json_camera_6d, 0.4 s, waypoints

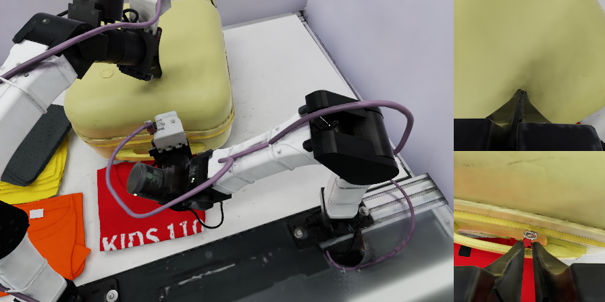R -125 -7 702, -26 -64 72, 96 -26 11, 8. L -147 -173 635, 38 -21 90, 88 39 -28, 0. Camera 719, -1 -49 -87
{"right": {"position": [-0.125, -0.007, 0.702], "rotation": [-0.112, -0.721, -0.684, 0.960, -0.256, 0.112], "gripper": 0.008}, "left": {"position": [-0.147, -0.173, 0.635], "rotation": [0.289, -0.899, -0.329, 0.880, 0.385, -0.280], "gripper": 0.000}}

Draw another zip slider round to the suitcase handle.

{"right": {"position": [-0.152, 0.006, 0.701], "rotation": [-0.126, -0.742, -0.659, 0.952, -0.278, 0.131], "gripper": 0.000}, "left": {"position": [-0.147, -0.169, 0.650], "rotation": [0.293, -0.908, -0.299, 0.883, 0.377, -0.279], "gripper": 0.000}}
